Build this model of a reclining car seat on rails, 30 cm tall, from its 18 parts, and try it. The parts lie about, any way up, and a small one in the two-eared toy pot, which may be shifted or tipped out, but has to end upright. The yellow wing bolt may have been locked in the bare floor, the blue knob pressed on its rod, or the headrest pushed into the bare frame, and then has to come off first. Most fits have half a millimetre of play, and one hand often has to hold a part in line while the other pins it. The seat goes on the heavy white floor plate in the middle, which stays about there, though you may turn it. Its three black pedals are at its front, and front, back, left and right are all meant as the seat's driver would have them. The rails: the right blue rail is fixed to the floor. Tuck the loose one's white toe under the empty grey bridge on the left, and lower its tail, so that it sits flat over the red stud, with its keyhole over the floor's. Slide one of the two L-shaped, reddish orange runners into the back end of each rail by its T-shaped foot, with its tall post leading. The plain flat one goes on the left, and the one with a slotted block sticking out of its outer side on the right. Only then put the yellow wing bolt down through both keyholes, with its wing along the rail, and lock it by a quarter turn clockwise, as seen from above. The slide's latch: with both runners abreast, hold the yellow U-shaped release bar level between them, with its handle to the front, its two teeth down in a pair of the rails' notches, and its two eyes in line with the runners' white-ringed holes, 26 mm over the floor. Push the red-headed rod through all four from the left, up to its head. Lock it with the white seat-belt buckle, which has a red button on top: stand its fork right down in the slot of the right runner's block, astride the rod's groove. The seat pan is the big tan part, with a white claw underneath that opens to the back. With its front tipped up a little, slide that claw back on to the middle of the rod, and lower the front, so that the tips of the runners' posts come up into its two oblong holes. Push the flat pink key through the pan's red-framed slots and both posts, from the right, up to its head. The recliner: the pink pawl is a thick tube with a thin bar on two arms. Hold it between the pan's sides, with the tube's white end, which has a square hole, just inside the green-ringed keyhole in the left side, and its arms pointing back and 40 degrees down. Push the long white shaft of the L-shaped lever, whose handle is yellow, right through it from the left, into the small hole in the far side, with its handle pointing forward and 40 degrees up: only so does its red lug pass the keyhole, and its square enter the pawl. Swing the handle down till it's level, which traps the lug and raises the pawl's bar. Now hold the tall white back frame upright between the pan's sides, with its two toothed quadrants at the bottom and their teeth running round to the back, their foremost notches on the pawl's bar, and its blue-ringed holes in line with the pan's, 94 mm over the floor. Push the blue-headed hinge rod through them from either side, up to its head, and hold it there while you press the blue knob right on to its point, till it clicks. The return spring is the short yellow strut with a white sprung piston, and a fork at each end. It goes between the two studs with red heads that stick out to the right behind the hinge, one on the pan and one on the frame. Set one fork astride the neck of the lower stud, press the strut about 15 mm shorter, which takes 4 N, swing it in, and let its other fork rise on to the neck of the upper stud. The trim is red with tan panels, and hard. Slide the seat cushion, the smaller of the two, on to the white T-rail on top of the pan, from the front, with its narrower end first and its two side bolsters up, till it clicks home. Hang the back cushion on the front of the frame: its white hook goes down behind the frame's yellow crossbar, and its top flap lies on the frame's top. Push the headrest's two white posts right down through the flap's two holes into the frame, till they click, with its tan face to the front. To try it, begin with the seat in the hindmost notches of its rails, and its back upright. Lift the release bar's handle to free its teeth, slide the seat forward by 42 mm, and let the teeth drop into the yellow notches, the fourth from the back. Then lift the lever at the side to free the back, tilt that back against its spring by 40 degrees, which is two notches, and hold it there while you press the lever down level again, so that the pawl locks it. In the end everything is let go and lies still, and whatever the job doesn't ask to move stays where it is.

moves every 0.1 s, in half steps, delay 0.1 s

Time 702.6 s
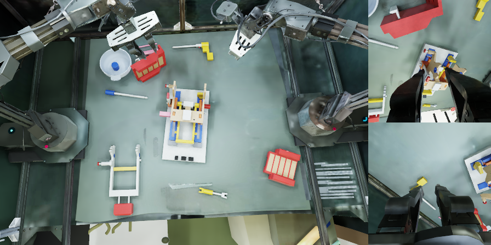C575 R538677361480597512442498418016 L469665354526597499587477543029

L489504543490456505500
L487502543490456505500
L487504543492458505500
L485502545492456505500
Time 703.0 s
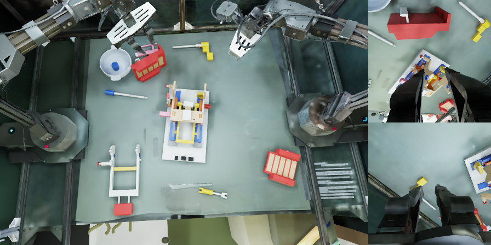C575 R538677361480597512442498418016 L468666360523597499573483566029

L485504545490456505500
L483504545490456507500
L481504545492456507500
L481506543492456505500
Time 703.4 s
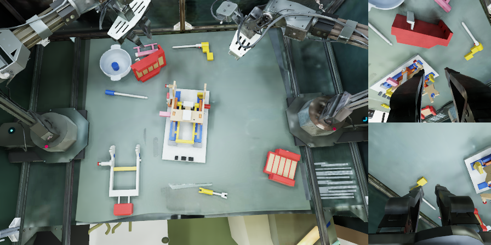C575 R538677361480597512442498418016 L465667366520598498553490584029

L481504543492456505500
L481520547492456505500
L483538547492456505500
L483556547494460506500
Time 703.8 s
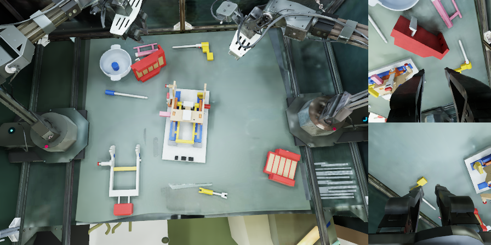C575 R538677361480597512442498418016 L463671372518598498530497595029

L481570543494462508500
L482570531494468508500
L478574529494470508500
L476578527494468506500
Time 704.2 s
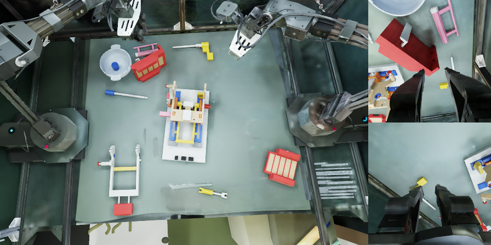C575 R538677361480597512442498418016 L461682378516599498510500599029

L476572525494470506500
L477564521494472506500
L475558516494476506500
L477550515494480506500
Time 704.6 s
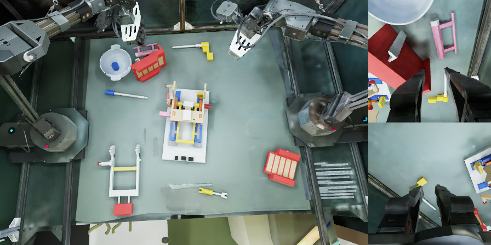C575 R538677361480597512442498418016 L459693382514599498494503600029

L479542511496482506500
L481534509496484504500
L484526505496488504500
L484520505496490504500
